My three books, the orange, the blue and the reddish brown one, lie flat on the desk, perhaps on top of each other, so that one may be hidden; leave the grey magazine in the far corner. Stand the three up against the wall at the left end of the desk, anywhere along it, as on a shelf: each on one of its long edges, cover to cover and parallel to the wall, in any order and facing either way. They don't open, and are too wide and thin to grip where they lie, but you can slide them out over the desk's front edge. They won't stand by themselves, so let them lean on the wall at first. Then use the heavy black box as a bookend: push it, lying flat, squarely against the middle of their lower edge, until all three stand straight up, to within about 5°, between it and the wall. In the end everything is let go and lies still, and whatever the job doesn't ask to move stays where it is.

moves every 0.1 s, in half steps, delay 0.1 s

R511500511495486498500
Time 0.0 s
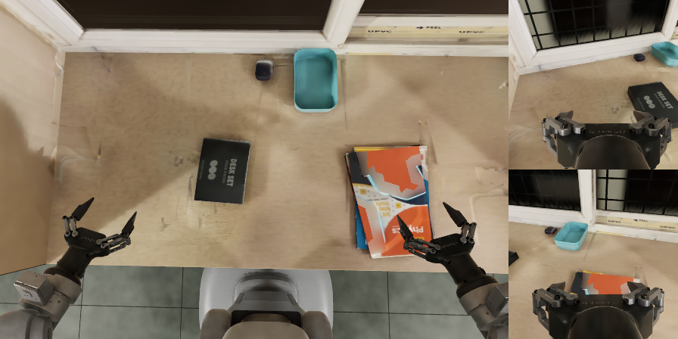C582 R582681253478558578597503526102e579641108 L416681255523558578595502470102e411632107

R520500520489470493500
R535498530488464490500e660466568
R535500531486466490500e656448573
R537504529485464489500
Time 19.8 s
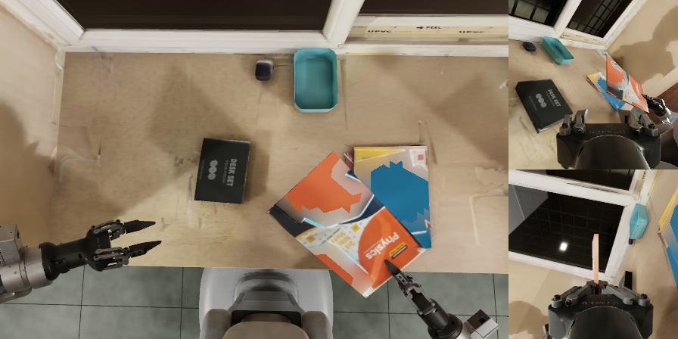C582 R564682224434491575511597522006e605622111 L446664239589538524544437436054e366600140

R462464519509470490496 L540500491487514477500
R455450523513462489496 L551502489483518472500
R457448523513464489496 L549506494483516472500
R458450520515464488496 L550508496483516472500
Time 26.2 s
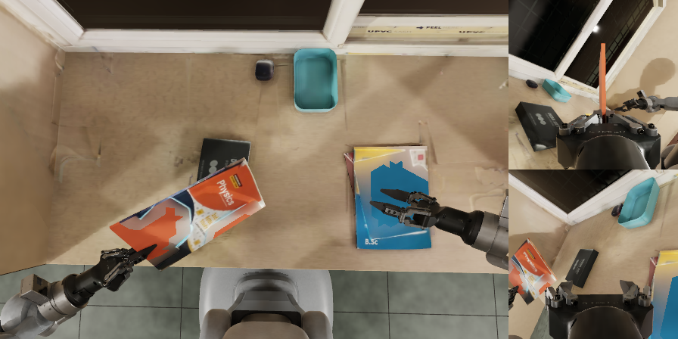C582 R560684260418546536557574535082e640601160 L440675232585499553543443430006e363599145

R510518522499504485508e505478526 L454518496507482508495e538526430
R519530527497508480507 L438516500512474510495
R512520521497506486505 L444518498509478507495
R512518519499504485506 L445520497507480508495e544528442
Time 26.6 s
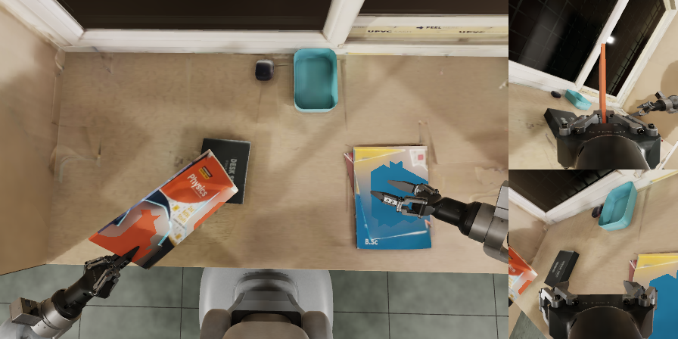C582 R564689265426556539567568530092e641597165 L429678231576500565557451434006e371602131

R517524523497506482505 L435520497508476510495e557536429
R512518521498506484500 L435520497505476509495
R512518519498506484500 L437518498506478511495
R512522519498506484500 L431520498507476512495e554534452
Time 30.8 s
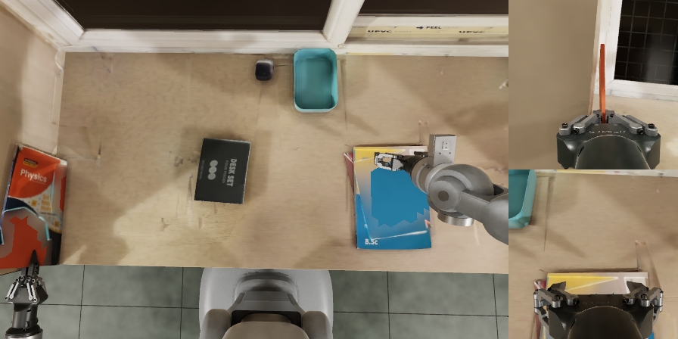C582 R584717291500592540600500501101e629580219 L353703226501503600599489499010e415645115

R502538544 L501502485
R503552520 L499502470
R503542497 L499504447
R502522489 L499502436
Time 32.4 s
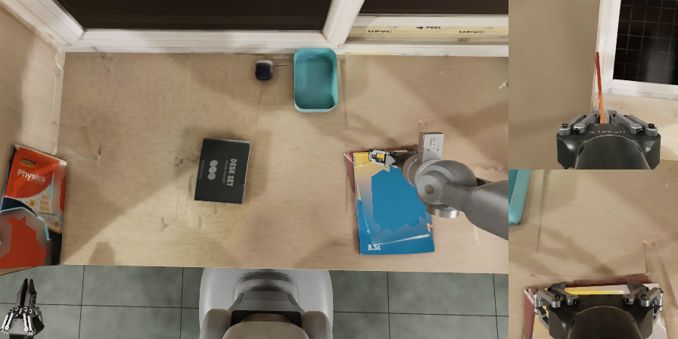C582 R584726293500591541600500501101e626585226 L352702208501503600599489499013e417642111

R502504482
R501504487
R503504490
R503502490
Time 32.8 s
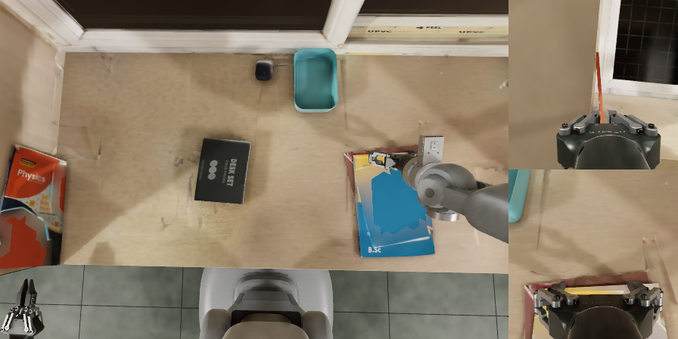C582 R584726292500591541600500501101e626585225 L352702208501503600599489499013e417641111

R503502490
R500502494
R500502496
hold
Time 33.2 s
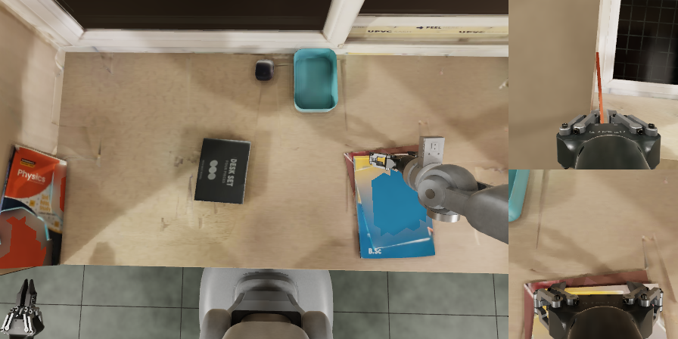C582 R584726291500591541600500501101e626585225 L352702208501503600599489499013e417641111

hold
hold
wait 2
R499502481
R500502461
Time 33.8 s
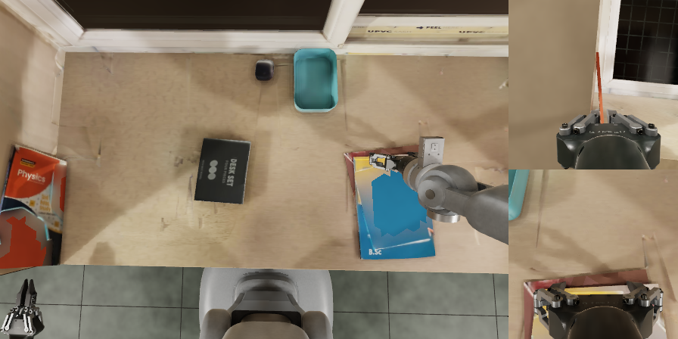C582 R584726290500591541600499501101e627585224 L352702208501503600599489499013e417641111

R500502449
R499502447
R499502447
R499502447
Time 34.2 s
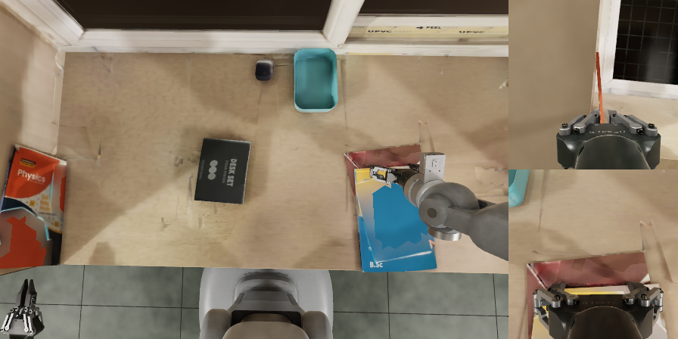C582 R584726281500591541600499501101e629585220 L352702208501503600599489499013e417641111

R500502449
R500502449
R501472468e522492451
R501442485e526482434
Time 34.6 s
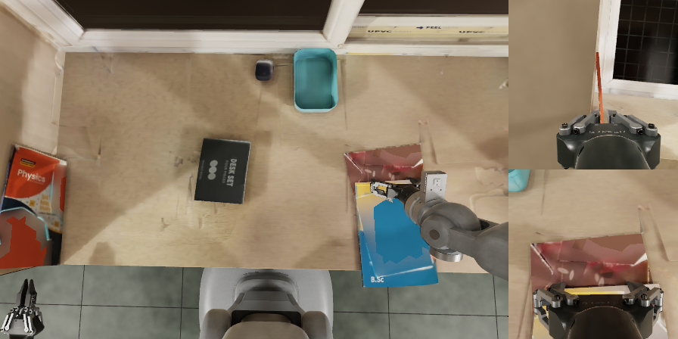C582 R585725270500592539600499501101e633585211 L352702208501503600599489499013e417641111

R497440499506514511483
R496458491512526519483
R502474476510532522471
R501474474510532522480
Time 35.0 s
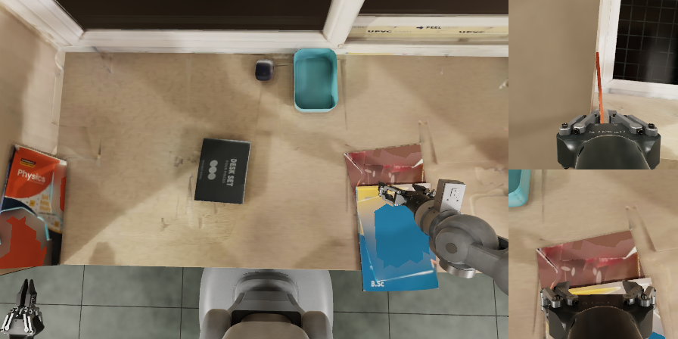C582 R585717268498590543599507490085e638585197 L352702208501503600599489499013e417641111

R499476470513530523476
R499480464515530522485
R500486455516530524485
R499486451516528526491
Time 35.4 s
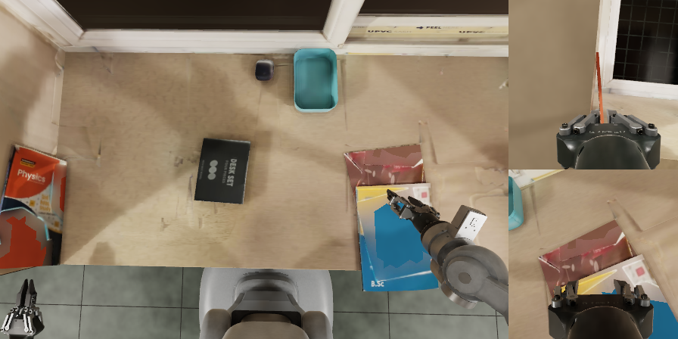C582 R585713260494585552593524471058e641592173 L352702208501503600599489499013e417641111

R503490445516530524491
R504492443516530524494e456526361
R503494441516528524493
R508496437516528524500
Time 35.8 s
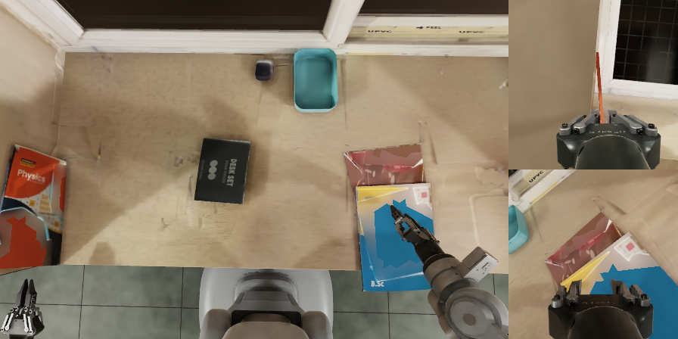C582 R584711247490576564577546457047e633600140 L352702208501503600599489499013e417641111

R507498435517526521500
R507504429517526521500
R510506426515528522500
R512508425513528523500e424496413
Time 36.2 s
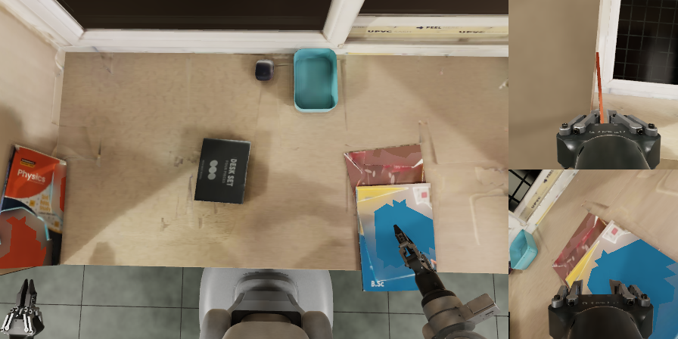C582 R584710235490565575559564452045e621599120 L352702208501503600599489499013e417641111

R512508425515526522500e420498419
R514510424515528522500
R513512422514528520500
R511510423514526520500
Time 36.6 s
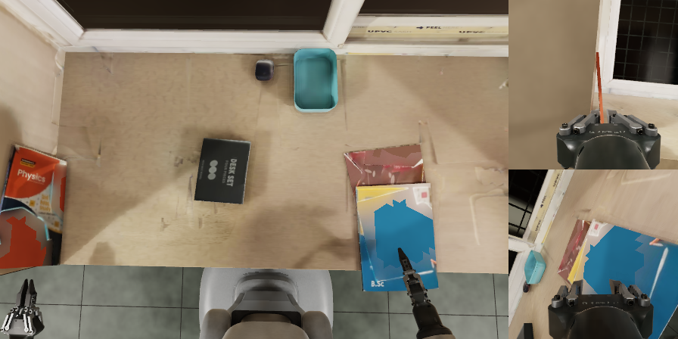C582 R584710222493555583540578452045e608598107 L352702208501503600599489499013e417641111

R511512421515526522500
R511512421515526522500e423508454
R511512449507516512500e448508470
R512510459505514509500
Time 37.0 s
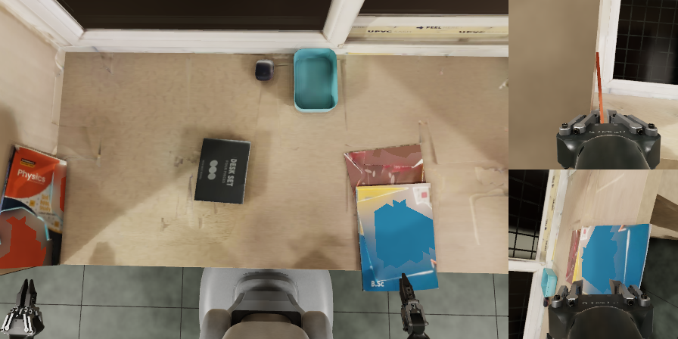C582 R584711208499546589519587455045e595599099 L352702208501503600599489499013e417641111

R509500460511516511500
R507508450509516512500
R506508472505510507500
R509508477504508505500
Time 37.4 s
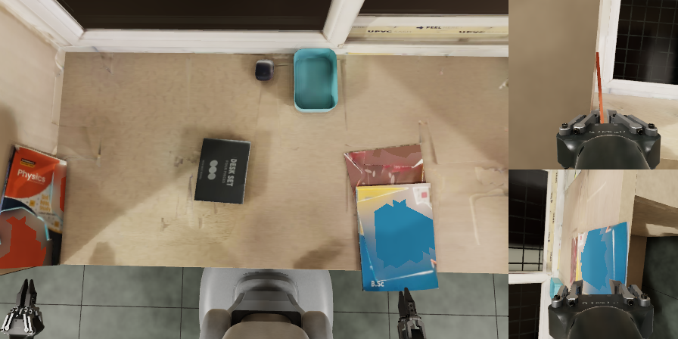C582 R585711200504540591508591460045e588600095 L352702208501503600599489499013e417641111

R507502480507508506500
R505506474504508505500
R506504481504506505500
R505504485503506503500
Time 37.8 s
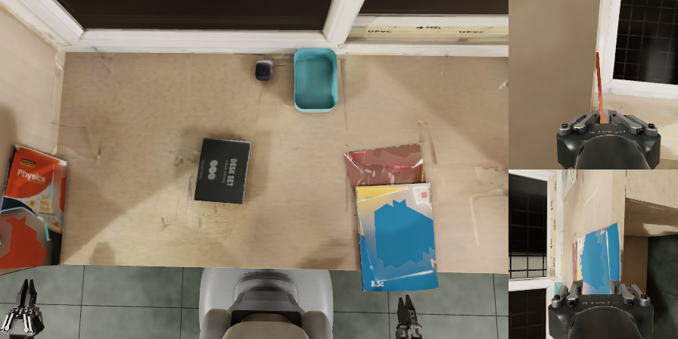C582 R585711196507537593502593463045e585601094 L352702208501503600599489499013e417641111

R508504486501506502500
R506502487501504504500
R506502487503504503500
R507504485503504501500e485504495
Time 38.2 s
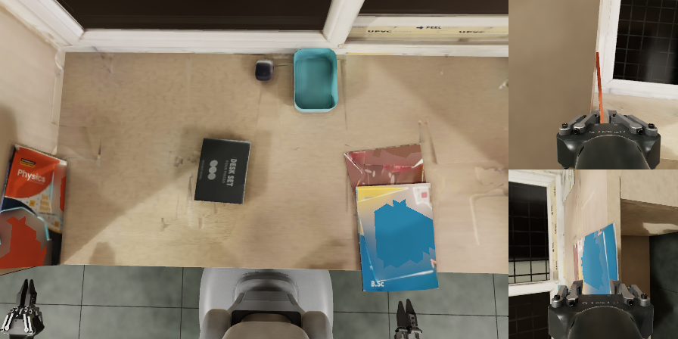C582 R585711194509535593497594465045e583601094 L352702208501503600599489499013e417641111

R505504490
R506502498
R507500502
R507500502
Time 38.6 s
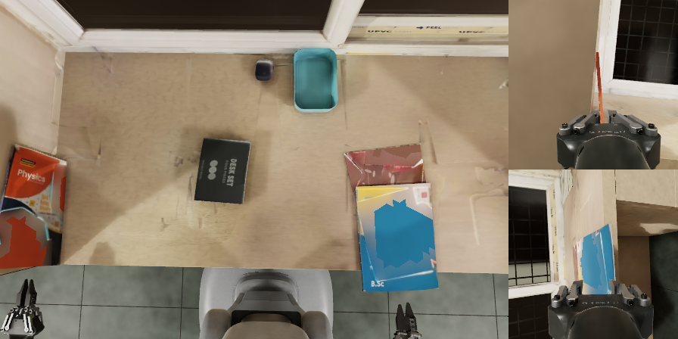C582 R585712192510535593496594466045e581602093 L352702208501503600599489499013e417641111

R507500502
R507500502
R504500500
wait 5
R503520501515500499500
R504540505529500498500
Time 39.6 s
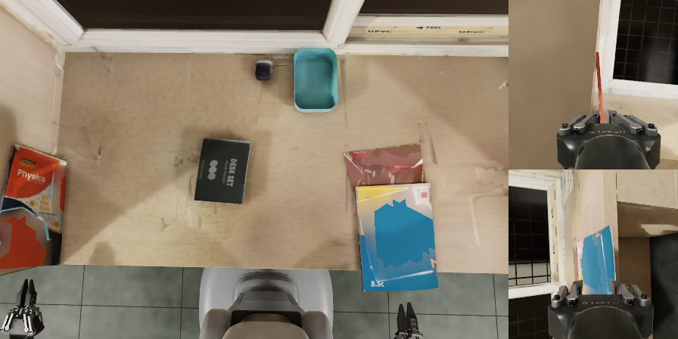C582 R586712193510532594497595468045e580605094 L352702208501503600599489499013e417641111

R503560503533502498500
R504562505533502498500
R505550524525500497491
R506536538515500499491
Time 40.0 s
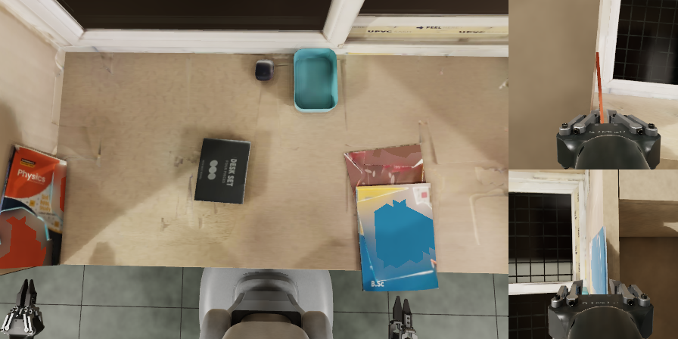C582 R587720195511508599499600492044e576627099 L352702208501503600599489499013e417641111

R505516530511500500493
R500508523506500500490
R498504522503500501492
R498500524503500501494
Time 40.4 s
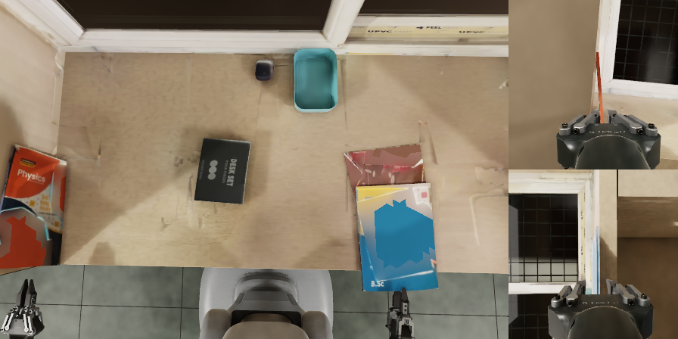C582 R588723201511502599500600498033e575636104 L352702208501503600599489499013e417641111

R500500522
R499500515
R499498513500500500491
R501498513500500500491
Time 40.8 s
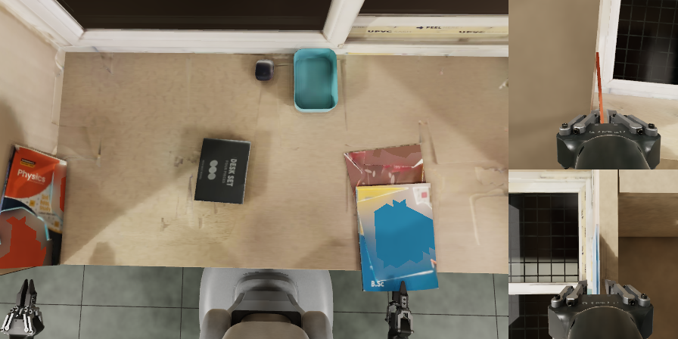C582 R588723204511501599500600499028e575638105 L352702208501503600599489499013e417641111

R501498515503500501493
R501498515
R501498515e513502506
R501500508e514498503
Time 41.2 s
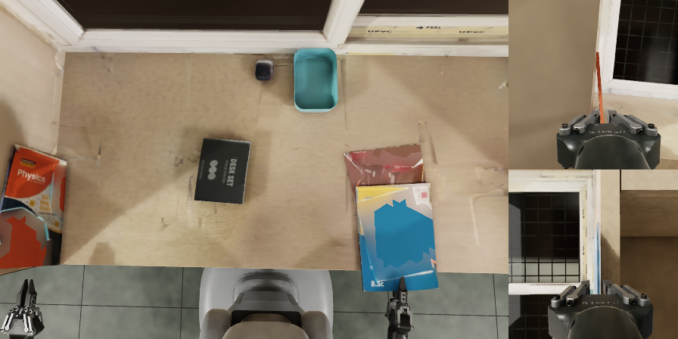C582 R589723207511500599500600500021e576639105 L352702208501503600599489499013e417641111

R498500505500498500480
R496500501498500501480
R498500501498500501488
hold
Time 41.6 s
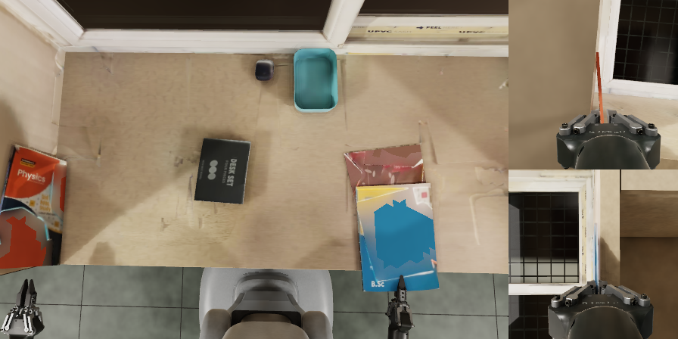C582 R589723208511501599500600499005e577638106 L352702208501503600599489499013e417641111

hold
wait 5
R500486504 L530494510496510495506
R498472507 L557488521495518491506
R501464508 L566484526496520491505
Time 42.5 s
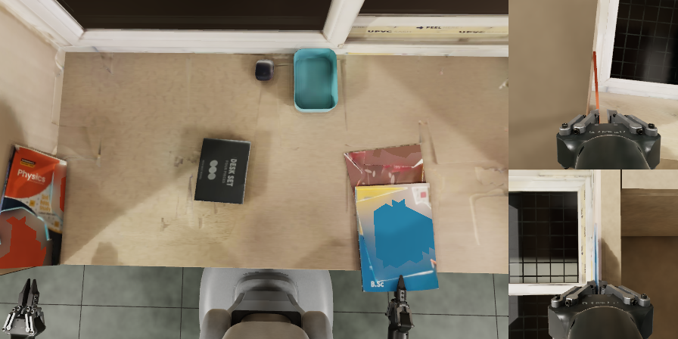C582 R588722208511501599500600499005e578637105 L356702208505505600599487495016e417640110

R502450512504498499497 L567484530496522491508
R499434515 L569484529494522489507e474464488
R499432515504498499497 L566482528495522491505e470462488
R486436520507488495497 L570484527495522491508
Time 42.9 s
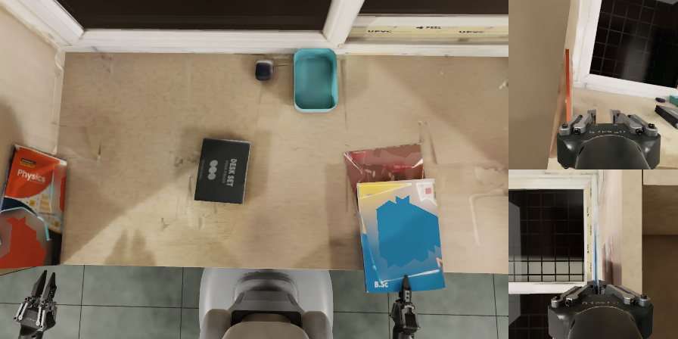C582 R588712210510500600500600500005e580631102 L369699213520507598596479482024e415635108

R475444524511480489497 L571484529496522489507
R473450525511478489497 L566484526496520489505
R472458523511478489497 L568482526496522491507e462468502
R468462523513476489497e516504509 L571482524495524491506e456464504
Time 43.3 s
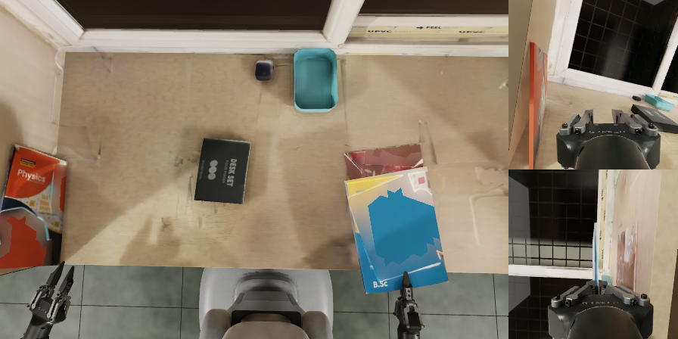C582 R582701215494494600506600507005e586626102 L383696219536509593590470468033e409629107

R472470521513478489497e510508509 L567484524495522491500
R474470523513480489497 L568482521494522489506
R471468524513476489497 L572482520494524489505
R474470523512478491497 L565480518497522493500
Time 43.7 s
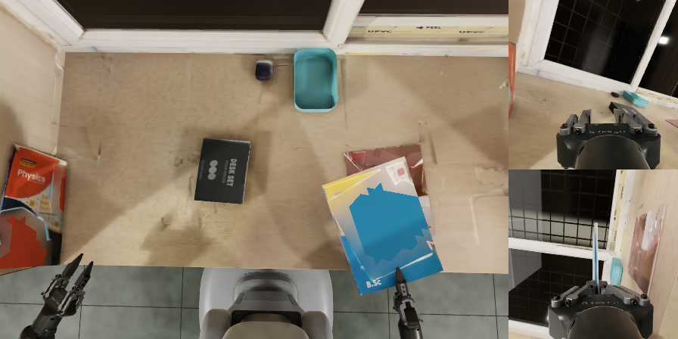C582 R576697218479488597511598515005e590627104 L395693223548510587583463458040e403625108

R474470523514478491497 L567480518496522491505e459476516
R467468521513476489497 L570480516494524489500e450472521
R472470521511478489497 L564482516495522491500
R474470521511478489497 L563480513495520493500
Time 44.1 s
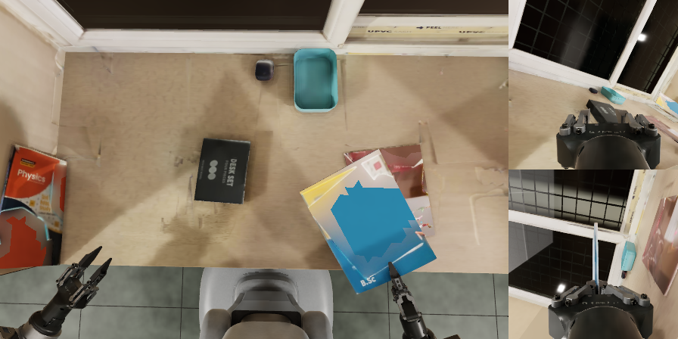C582 R569691222462483591515596524005e597628108 L408689226562509578573457447045e395621111

R472468521513476489497e526506522 L567478513495524491500
R477468519513478489497e520506518 L563480513497522493500e458486529
R479468519513478489497 L563478513497522493500e457486533
R474466521513476489497 L569478508495524491500
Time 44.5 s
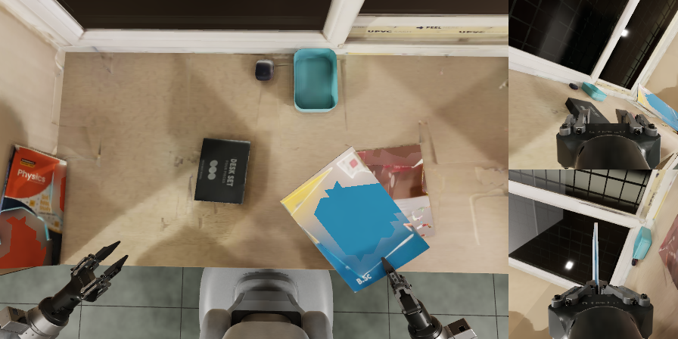C582 R564686225447480582518593533005e602628112 L420686229573508568562451439045e389619116

R477468519512480491497 L559478510495522491500
R479468517511478489497 L559478508496522491505
R474468516512474487497 L565474507496526491505
R481468518511478489497 L559476508497522493500e461490543
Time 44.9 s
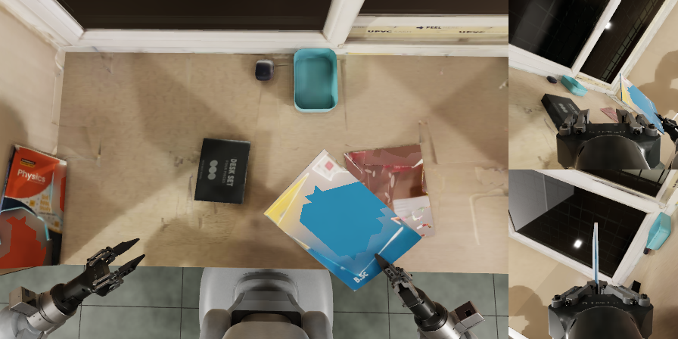C582 R558681227433480571518589542005e609627118 L432682230584506555548445432048e382618122

R480468516511478489497 L559476508498522494500e458488548
R475468514512474487497 L567476502495524493500
R480468516511480489497 L555476505497520493500
R482468515511480489497 L555476505497522493500
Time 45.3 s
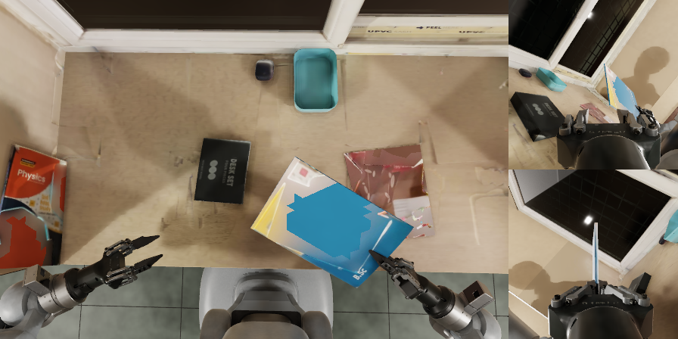C582 R554676230420482557518584551005e617626125 L444677231591503541535441427050e374617132

R478468515510474488497 L566476505495526491500e465504567
R483468517511478489497 L556474507497522493500e468500561
R482468515511478489497 L556478502495522493500
R478468510510474488497e540480555 L563476502495524493500
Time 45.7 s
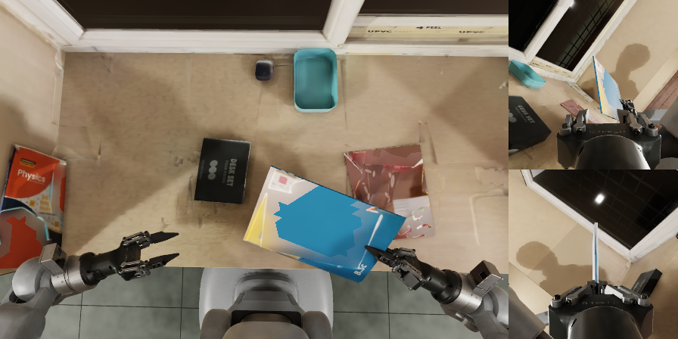C582 R550670232411485543515579559005e623624133 L455673232597499526520437425050e369619143

R483468513511478489497e536478550 L553476505498520494500
R481470512511478489497 L555478505497520493500
R476470509512474487497 L565478503495522493500
R483470511511478489497 L550482502498518494500e495522549
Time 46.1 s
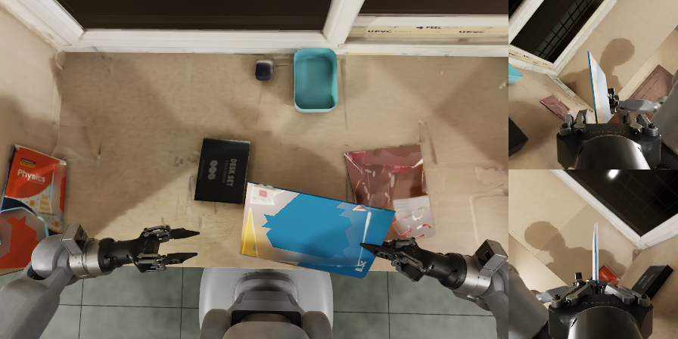C582 R545665235403492524511573567005e630620144 L468668233599494509503434425050e367624154

R481470512509480490497 L547486499499512496493
R478474509508478488497 L548492501499508498493
R479470512511478489497e523480555 L547488499499506498494
R488480509507488495497e517482539 L525492499
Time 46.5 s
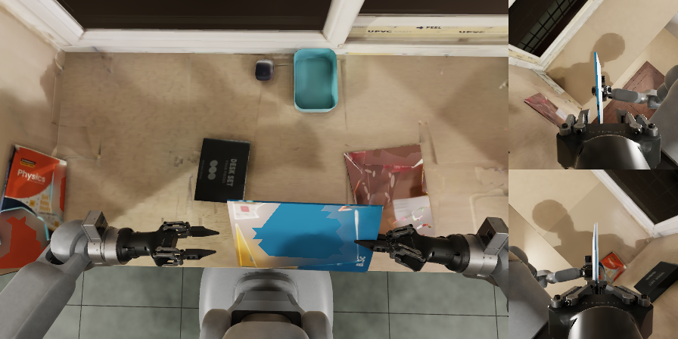C582 R541660236401498511507569572005e634619152 L476666234600493504498433426044e367629160

R484490504 L519496499502502499491
R477496502500498500497 L522498500500502500491
R477494502 L523496498500500500494
R481492505 L518496497
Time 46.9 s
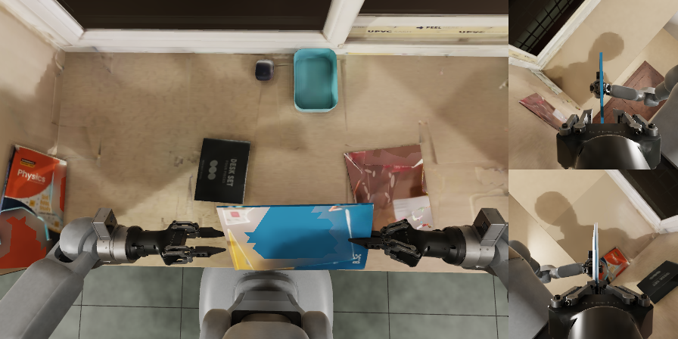C582 R538659237400500507505568573005e635617156 L480666234600492503497433426035e368631161

R484494504502498499497 L514498497
R486496503 L512498498
R488496502 L513498499
R488496502e503498507 L513498499
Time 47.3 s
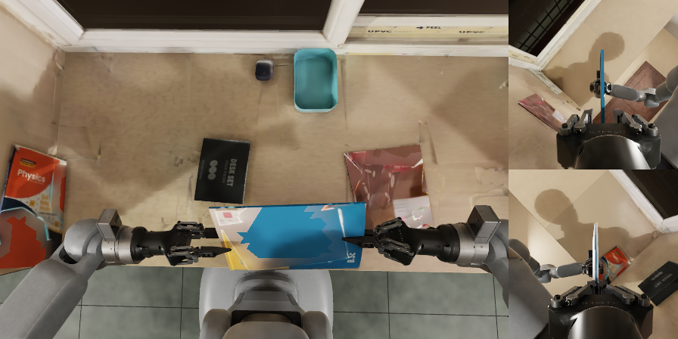C582 R535658237400501506505567574005e635619157 L483666234600492503497433426035e369632161

R486496503e504498509 L513498499e499500509
R491494504 L508498499e497498510
R497494503 L504498499
R501496504
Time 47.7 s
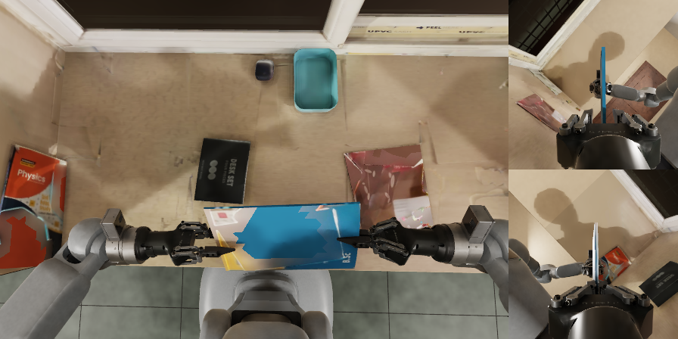C582 R533658237400501505504567574005e635619158 L485665234600492503497433426035e369633162

R501496504
R501496504
R501496504
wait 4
L500500500500500500466
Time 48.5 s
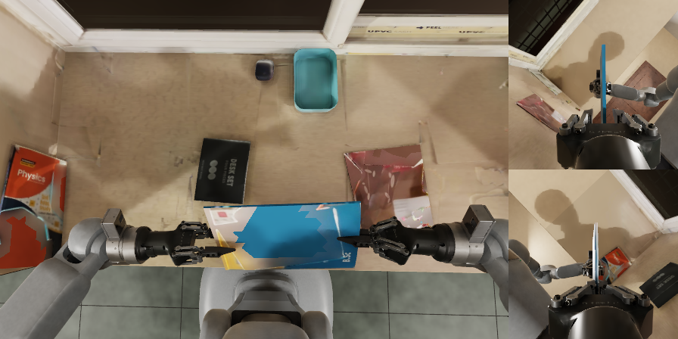C582 R533658237400500506504567574005e635619158 L485665234600492503497433426035e369633162

L500500500500500500466
L500500500500500500477
hold
hold
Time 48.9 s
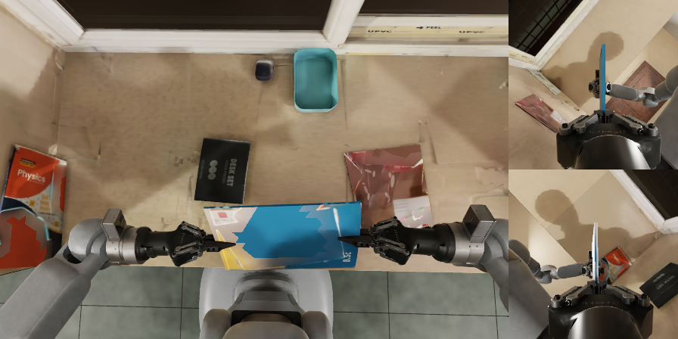C582 R533658237400500506504567574005e635619158 L485665234600492502496433426005e369633162

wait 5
R500502500502500499522
R500502500502500499522
R499500498500498500518
R499500498500498500506 L500494496
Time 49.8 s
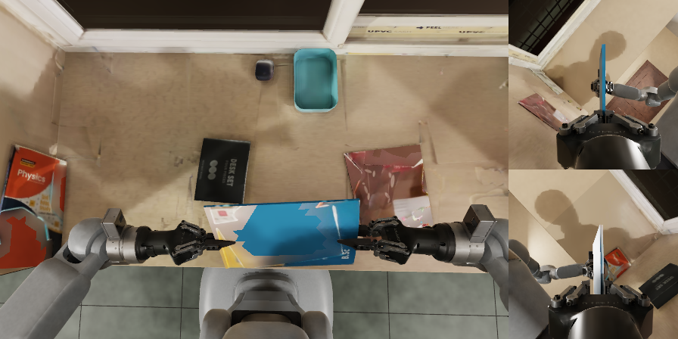C582 R533657238400500506504567574023e635619158 L485666234600493503498433426005e369633162

R499504498 L500492496
R499504498 L501494497
L501494497
R525504499 L471500498
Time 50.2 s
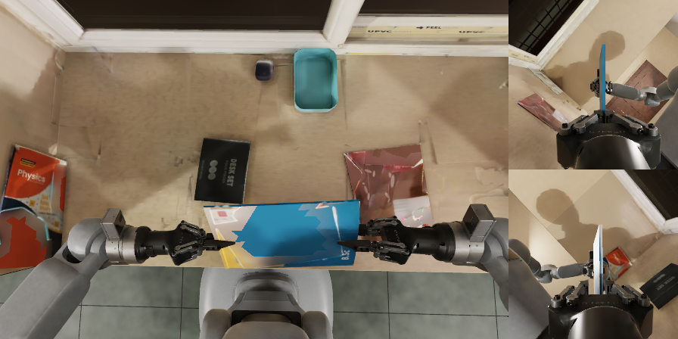C582 R533657238400500505504567574025e636618158 L485666234600493503497433426005e368632162

R549504499499502498500 L441504497502498499496
R546506504 L446512503
R538514509496504491511 L445514502503488503496
R537522518494508485511 L434514501506478504496
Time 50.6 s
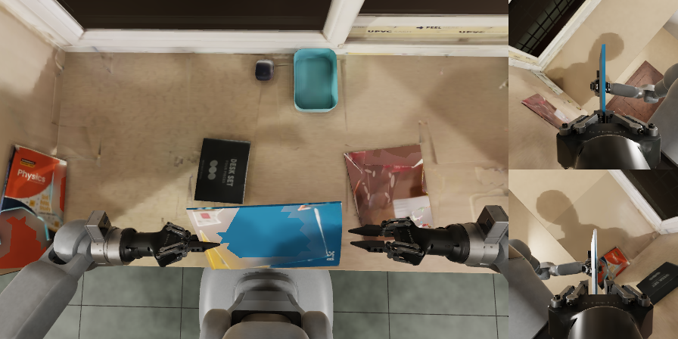C582 R540658237400501506505567574027e637614159 L476666234600492505498434425005e366627160

R536522521494508485509 L437518498505478507496
R529526521493510481515 L440518499507476506496
R528534528491512478513e508462503 L434516500511470507496
R516520520494508485509 L450516498506476504496
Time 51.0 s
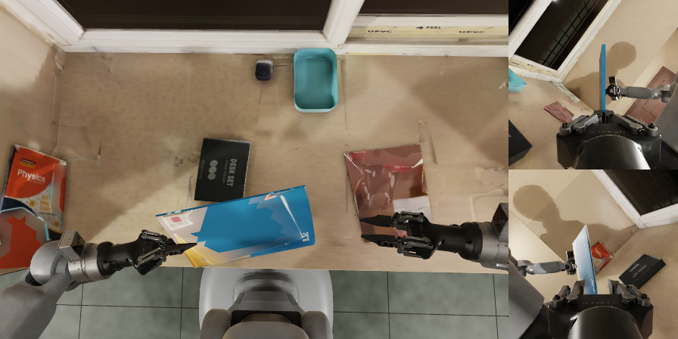C582 R547664242402514513519569570043e639607159 L463669234598495521514439422005e365617151

R514522520494508483515 L448514498506476504496
R517530528492512479513 L436514501511472507496
R512520521494508485510 L448518498507478506496
R510522520494508485515 L448516498507478506496
